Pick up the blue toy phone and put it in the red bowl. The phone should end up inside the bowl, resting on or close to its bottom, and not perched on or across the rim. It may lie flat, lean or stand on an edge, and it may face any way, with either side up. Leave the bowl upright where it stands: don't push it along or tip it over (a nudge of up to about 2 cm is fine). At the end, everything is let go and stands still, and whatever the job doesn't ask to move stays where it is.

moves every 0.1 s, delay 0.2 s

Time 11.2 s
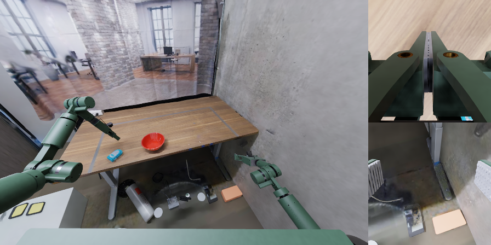C537 R606686396500566575600501499087e613640256 L382651403519594528582500443000e376595310 E500537

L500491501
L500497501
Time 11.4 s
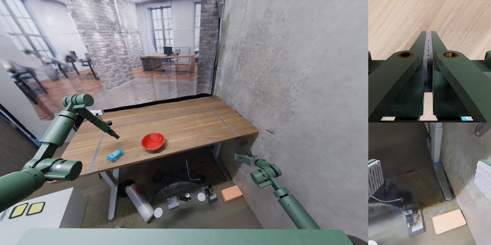C537 R606686396500566575600501499087e613640256 L382648403519594528582500443000e376593310 E500537

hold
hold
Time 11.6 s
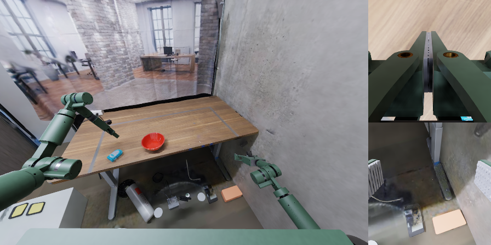C537 R606686396500566575600501499087e613640256 L382647404519594528582500443000e376593311 E500537

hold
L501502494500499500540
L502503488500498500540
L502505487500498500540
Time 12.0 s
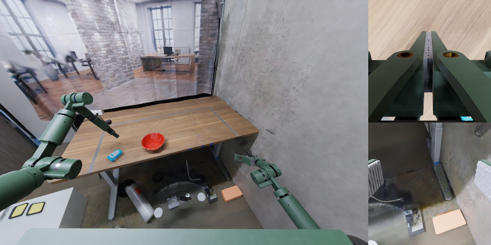C537 R606686396500566575600501499087e613640256 L382647403519594528582500443004e376593310 E500537

L501505487500499500540
L501505487500499500540
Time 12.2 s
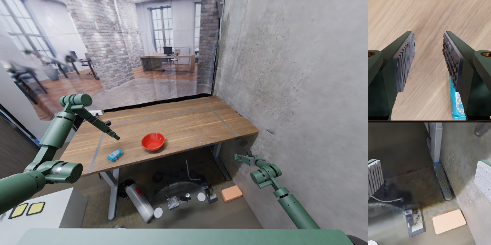C537 R606686396500566575600501499087e613640256 L383647400519594529583500444035e376597309 E500537

L501504489500498500531
L502504489500499500515
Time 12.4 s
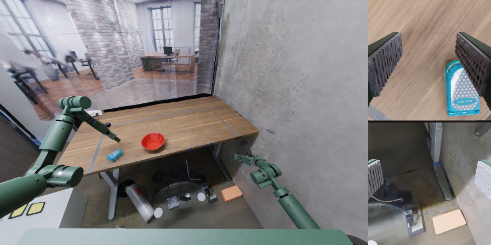C537 R606686396500566575600501499087e613640256 L383648397519594529584500445062e376600307 E500537

L502505488500499500500
L501505488
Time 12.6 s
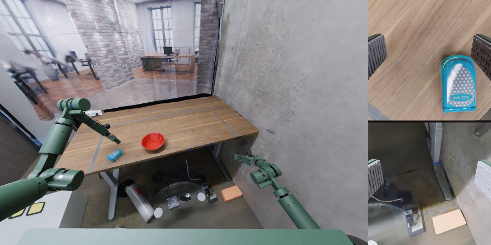C537 R606686396500566575600501499087e613640256 L383649396518594529584500446081e377603306 E500537

L501504488500498500500
L502504489
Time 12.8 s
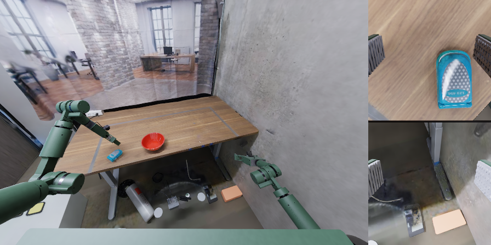C537 R606686396500566575600501499087e613640256 L384650392518594529585500447084e377606304 E500537

L502504491
L501503493499499500500
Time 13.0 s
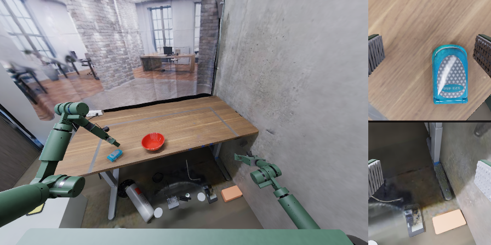C537 R606686396500566575600501499087e613640256 L384650390518594529586500448084e377608302 E500537

L501503493
L501502493
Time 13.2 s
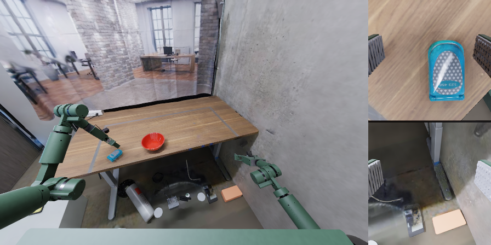C537 R606686396500566575600501499087e613640256 L384651388517594529586500449084e378610301 E500537

L500502493500499500500
L500502494
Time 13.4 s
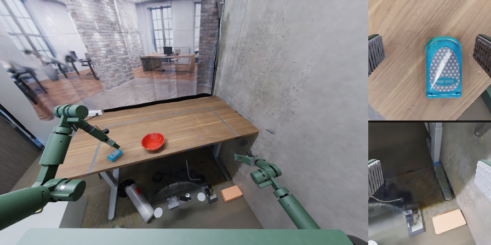C537 R606686396500566575600501499087e613640256 L384651386517594529586500449084e378611300 E500537

L501502495
L501502496500499500500
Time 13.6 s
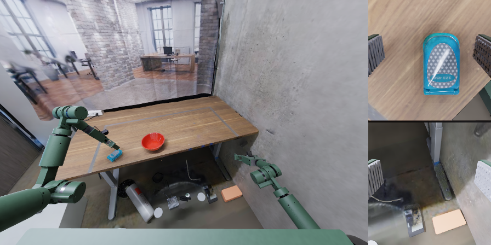C537 R606686396500566575600501499087e613640256 L384652385517594529586500450084e378612299 E500537

L501502496
L501502496
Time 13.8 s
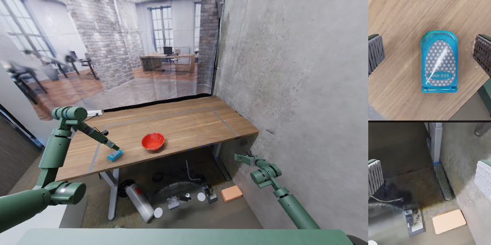C537 R606686396500566575600501499087e613640256 L385652384517594529587500450084e378613299 E500537

L500502497
L500501497
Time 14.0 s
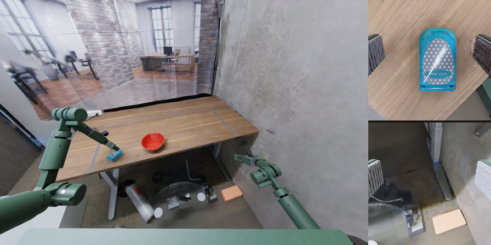C537 R606686396500566575600501499087e613640256 L385652383517594529587500450084e379614298 E500537

L500501497
L500501497500499500500
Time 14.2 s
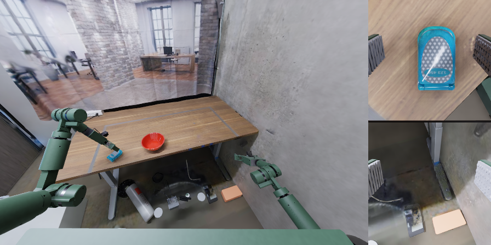C537 R606686396500566575600501499087e613640256 L385653382517594529587500450084e379615298 E500537

L500501497
L501501498
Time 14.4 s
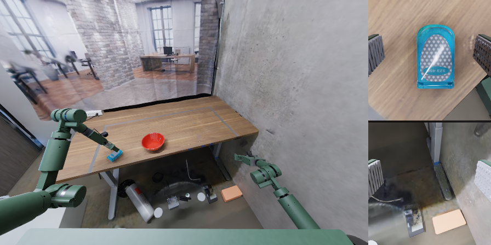C537 R606686396500566575600501499087e613640256 L385653382517594529587500451084e379615297 E500537

L501501498
L500501498
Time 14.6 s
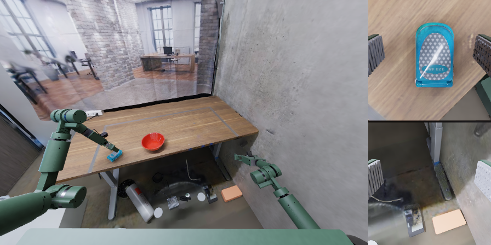C537 R606686396500566575600501499087e613640256 L385653381517594529587500451084e379616297 E500537

L500501498
L500501498
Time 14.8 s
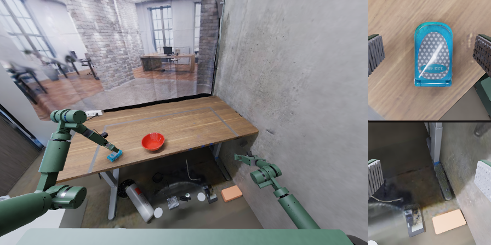C537 R606686396500566575600501499087e613640256 L385653381517594529587500451084e379616296 E500537

L500501498
L500501498500499501500
